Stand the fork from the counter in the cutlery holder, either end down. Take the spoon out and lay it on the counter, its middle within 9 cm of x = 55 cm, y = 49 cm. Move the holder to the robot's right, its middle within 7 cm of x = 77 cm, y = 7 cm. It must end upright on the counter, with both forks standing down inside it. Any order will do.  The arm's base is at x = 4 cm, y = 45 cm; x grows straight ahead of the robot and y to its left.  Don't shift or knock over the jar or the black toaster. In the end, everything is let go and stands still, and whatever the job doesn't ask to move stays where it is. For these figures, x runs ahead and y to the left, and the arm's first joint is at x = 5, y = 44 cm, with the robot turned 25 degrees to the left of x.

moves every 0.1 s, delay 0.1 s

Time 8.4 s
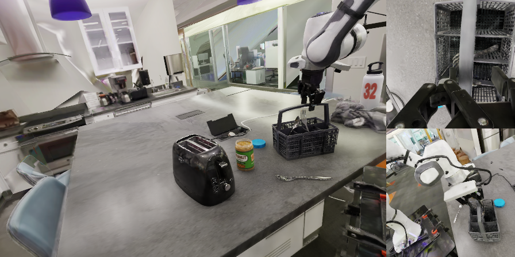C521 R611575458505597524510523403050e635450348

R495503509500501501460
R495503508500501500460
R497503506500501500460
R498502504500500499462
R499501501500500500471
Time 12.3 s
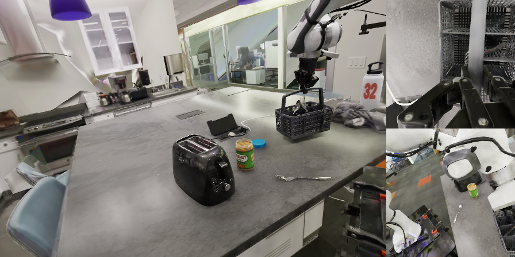C521 R628569500503597524522523405019e623463374

R502503564499491503490
R501503563500491503490
R499506559500492503490
R497508553500493503490
R493509546500494504490
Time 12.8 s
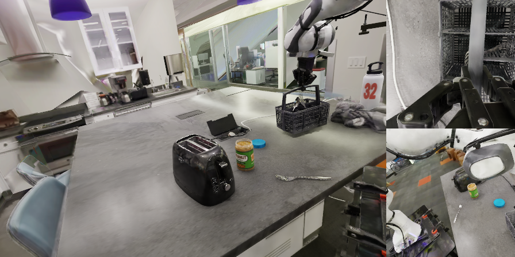C521 R634570517503597524529522407019e623473387

R491508540500495504490
R490506534500495504490
R489504529500496505490
R487502523500496505490
R486504517500496505490
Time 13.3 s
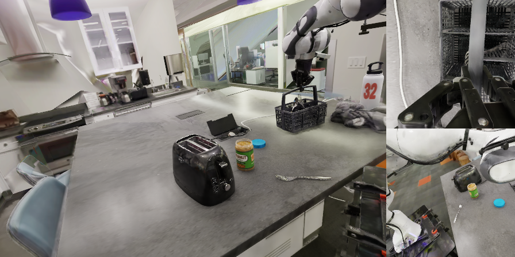C521 R636573526503597524531522407019e624482394

R485506513500496505490
R484508510500496505490
R484509509500497505490
R484510510500497505490
R484508510500497505490
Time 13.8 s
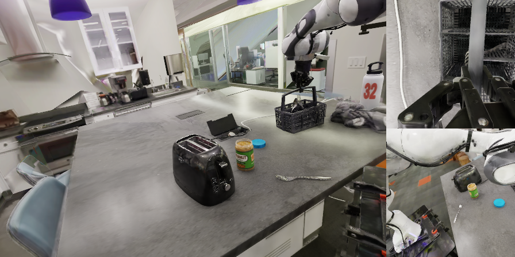C521 R636574528504597524531522407019e625484396

R484508510500497505490
R484508509500497505490
R484507508500497505490
R484507508500497505490
R487506507500497504536
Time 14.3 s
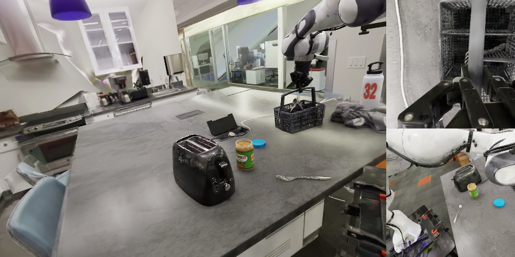C521 R635575529502597524531522408019e625485396

R491504505500497503536
R494503503500498502536
R497503501499499501527
R499502500499500501518
R500501499499500500510
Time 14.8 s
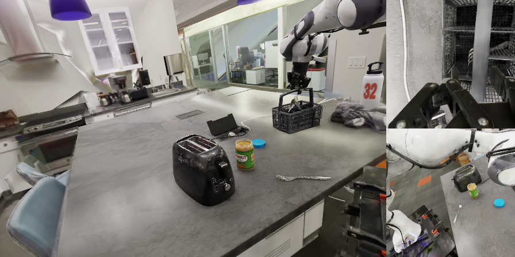C521 R632576530499597524533523408050e625487398

hold
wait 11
R489487486500500498500
R477475473500501497500
R471474460500502495500
R471477449500503493500
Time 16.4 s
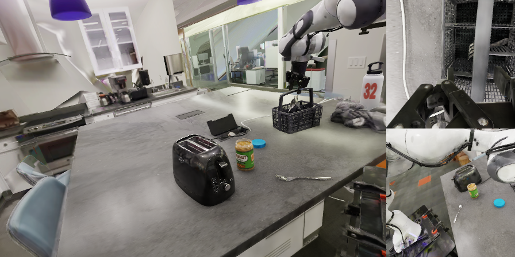C521 R629574529500597524534522409055e624485396

R475484444500504493500
R481494441500504493500
R485500440501504493500
R487504440501504493500
R491503454502504495500
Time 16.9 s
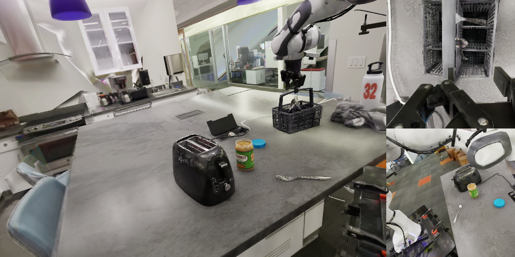C521 R619570513509597522534518408055e617473384

R490503455502504496500
R491504455502504495500
R490505451502504494500
R491503461503503496500
R489504460503502497480
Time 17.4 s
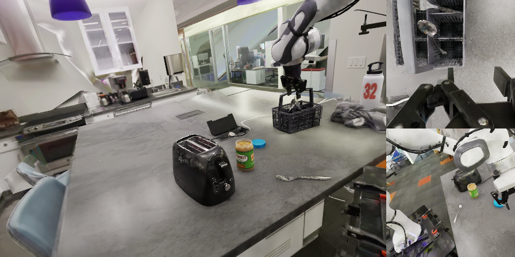C521 R615573498518596520532514406055e614466375

R489505458503502496480
R489507454503503495482
R490505463503503497492
R488506462503502497500
R489507461503502497500
